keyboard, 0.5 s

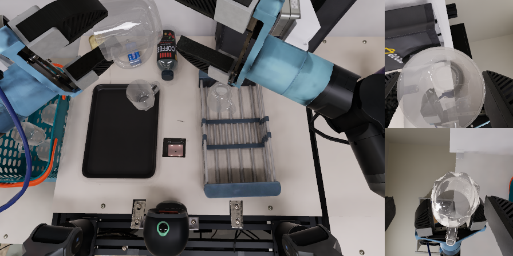R -14 245 212, -88 -4 47, -1 100 6, 92. L -122 261 214, 75 -3 66, 11 -98 -16, 75. Camera 832, -1 96 28, 100 1 0

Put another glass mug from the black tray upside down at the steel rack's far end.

R> d1 L> r1 w1 x41
